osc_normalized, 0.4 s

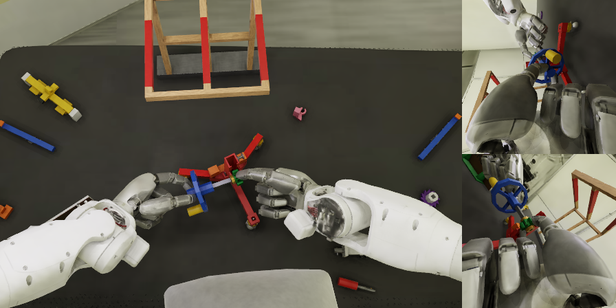R 426 23 124, 10 99 6, -15 -5 99, 26, tips -48 -74 196, -47 -109 198, -28 -73 100, -8 -77 94, 10 -85 84. L 389 118 118, 6 -92 -40, 61 35 -71, 15, tips -45 82 191, -47 108 191, -28 77 99, -7 79 94, 11 85 83. Camera 170 35 1015, 32 1 -95, 2 -100 0

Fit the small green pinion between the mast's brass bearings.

[0.003, -0.003, 0.001, -0.003, -0.002, -0.006, 1.00, 0.000, 0.000, 0.000, 0.000, 0.000, 0.000, 0.000, 0.000, 0.000, 0.000, 0.000, 0.000, 0.000, 0.000, 0.000, -0.026, -0.010, 0.019, 0.049, 0.031, 0.099, 1.00, 0.000, 0.000, 0.000, 0.000, 0.000, 0.000, 0.000, 0.000, 0.000, 0.000, 0.000, 0.000, 0.000, 0.000, 0.000]
